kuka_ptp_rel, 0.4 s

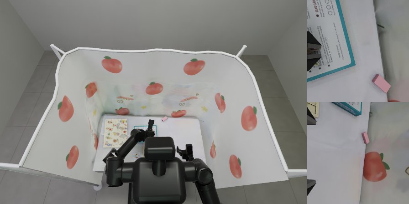R joints 58 -18 -2 -141 -15 26 -5, 251 -229 146, 80 12 -59, 14 -99 -1, 86. L joints -15 19 -40 -101 73 57 60, 402 39 76, 46 -11 -88, -23 -97 0, 10. Camera -112 40 1499, 51 -2 -86, -1 -100 1

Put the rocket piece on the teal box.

L: PTP_REL {A1 -1.11, A2 -2.21, A3 -0.98, A4 2.27, A5 -0.99, A6 -0.33, A7 0.02}
L: GRIP(4.8)
